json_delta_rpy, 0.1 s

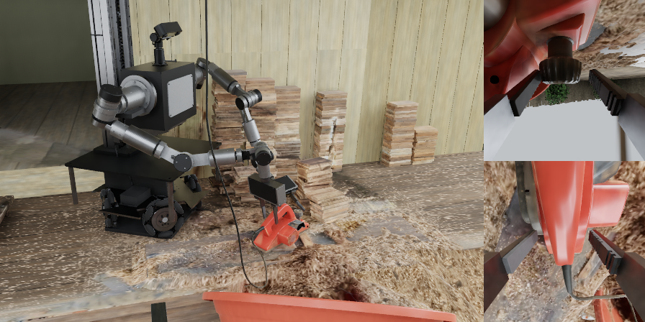R 505 -87 132, 9 16 -98, 88 -48 0, 59. L 580 71 103, 77 -45 -46, 51 86 2, 54. Camera 942 -1615 951, -32 88 -34, 94 34 0

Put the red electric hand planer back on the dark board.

{"right": {"position": {"x": -1.0, "y": 0.9, "z": -0.8}}, "left": {"position": {"x": -0.1, "y": 0.1, "z": -0.4}, "grip": 0.57}}
